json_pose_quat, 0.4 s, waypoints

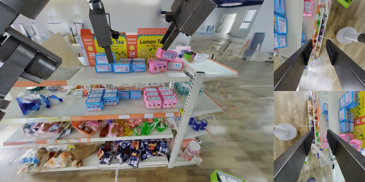R 523 -110 648, 35 37 -86, 93 -2 37, 31. L 525 111 594, 27 -6 -96, -94 -25 -24, 31. Base. Head 0 33. Camera 55 0 732, 84 0 -55, 0 -100 0
{"right": {"position": [0.523, -0.110, 0.648], "rotation": [0.002, 0.662, 0.701, 0.264], "gripper": 0.031}, "left": {"position": [0.525, 0.111, 0.594], "rotation": [0.059, -0.781, 0.609, -0.124], "gripper": 0.031}, "base": [0.000, 0.000, 0.000], "head": [0.000, 0.576]}

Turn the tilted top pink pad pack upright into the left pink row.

{"right": {"position": [0.522, -0.110, 0.648], "rotation": [0.001, 0.662, 0.701, 0.264], "gripper": 0.030}, "left": {"rotation": [0.060, -0.781, 0.609, -0.124], "gripper": 0.030}, "base": [0.017, -0.011, 0.001]}
